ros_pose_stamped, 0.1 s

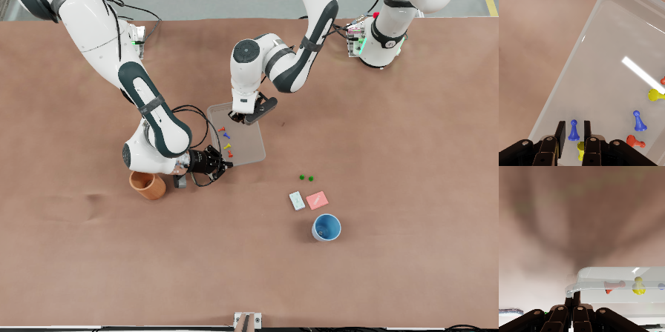R 488 -58 31, -16 73 -67, -98 -21 0, 4. L 312 -1 44, 1 -4 -100, 63 -78 3, 24. Camera 866 32 1037, -35 -2 -94, 0 100 -2
right_pose: {position: {x: 0.4882, y: -0.0579, z: 0.0305}, orientation: {x: -0.710, y: 0.573, z: 0.319, w: 0.256}}
right_gripper: {position: 0.0040}
left_pose: {position: {x: 0.3118, y: -0.0012, z: 0.0435}, orientation: {x: 0.942, y: 0.334, z: -0.002, w: 0.019}}
left_gripper: {position: 0.0245}

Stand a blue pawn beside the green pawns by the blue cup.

right_pose: {position: {x: 0.4883, y: -0.0579, z: 0.0305}, orientation: {x: -0.710, y: 0.573, z: 0.319, w: 0.256}}
right_gripper: {position: 0.0000}
left_pose: {position: {x: 0.3107, y: -0.0003, z: 0.0299}, orientation: {x: 0.942, y: 0.334, z: 0.001, w: 0.009}}
left_gripper: {position: 0.0250}
